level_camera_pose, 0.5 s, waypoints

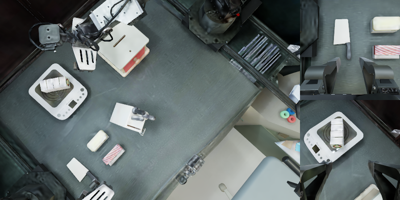R -241 590 218, -60 79 -11, -16 2 99, 59. L -197 658 -191, -23 95 23, 69 -1 73, 36. Camera 746, 0 99 14, 100 0 0
R440647304440579489484502599059 L451665202477595523569499573036

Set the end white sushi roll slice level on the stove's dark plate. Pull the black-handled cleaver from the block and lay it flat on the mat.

R440645304438577488483501598061
